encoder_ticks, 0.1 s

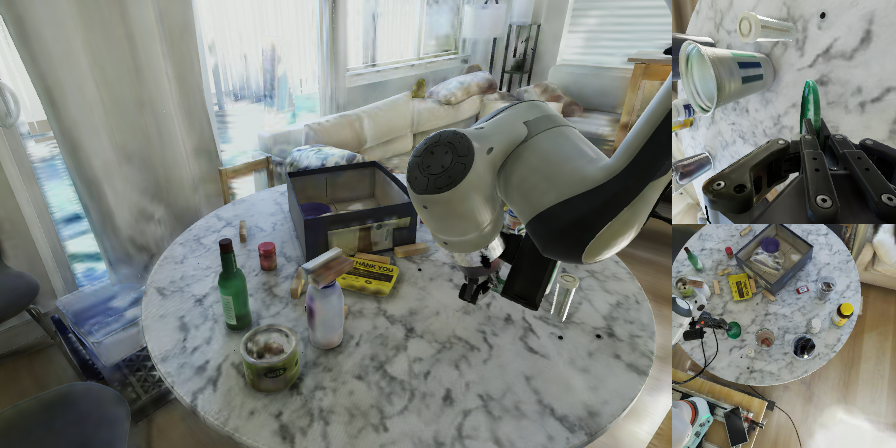R joints -13 2 27 -151 -61 130 53, 402 -23 105, 12 -64 -76, -15 74 -65, 8. Camera 121 506 497, 70 -54 -46, -62 -79 -2
1901,2076,2359,328,1357,3531,2651,8

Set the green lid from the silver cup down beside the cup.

1919,2167,2362,371,1295,3491,2734,0
